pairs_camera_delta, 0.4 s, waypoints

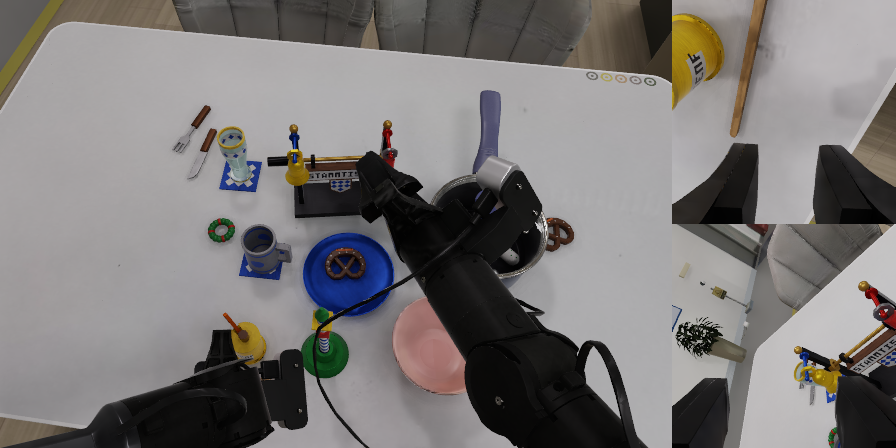R 52 -38 488, -36 -66 66, 55 42 72, 50. L -143 215 603, -26 32 91, 6 95 -31, 26. Camera 698, 0 -50 -87

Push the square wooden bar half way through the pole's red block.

R: position x=+0 y=+0 z=+0 grip=-1 | L: position x=-19 y=+11 z=+4 rotation rx=-3.8 ry=-7.6 rz=-18.9 grip=+1
